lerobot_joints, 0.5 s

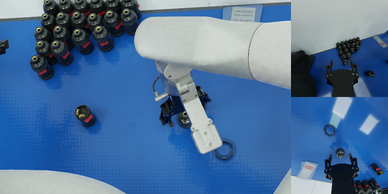R joints 75 30 -106 -91 -42 -48 54, 366 -89 41, 0 0 -100, -51 86 0, 71. L joints 2 10 -23 -116 21 53 -59, 460 319 187, 77 -24 -58, -28 -96 3, 71. Camera 5 -202 861, 42 22 -88, 10 -98 -19
{"right_j1.pos": 74.8, "right_j2.pos": 29.5, "right_j3.pos": -105.9, "right_j4.pos": -90.6, "right_j5.pos": -41.7, "right_j6.pos": -47.8, "right_j7.pos": 54.4, "right_grip.pos": 100, "left_j1.pos": 2.0, "left_j2.pos": 9.7, "left_j3.pos": -23.2, "left_j4.pos": -115.6, "left_j5.pos": 21.4, "left_j6.pos": 53.0, "left_j7.pos": -58.7, "left_grip.pos": 100}

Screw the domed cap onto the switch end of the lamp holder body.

{"right_j1.pos": 74.2, "right_j2.pos": 28.3, "right_j3.pos": -107.1, "right_j4.pos": -88.7, "right_j5.pos": -43.8, "right_j6.pos": -47.2, "right_j7.pos": 52.2, "right_grip.pos": 100, "left_j1.pos": 2.0, "left_j2.pos": 9.7, "left_j3.pos": -23.2, "left_j4.pos": -115.6, "left_j5.pos": 21.4, "left_j6.pos": 53.0, "left_j7.pos": -58.7, "left_grip.pos": 100}
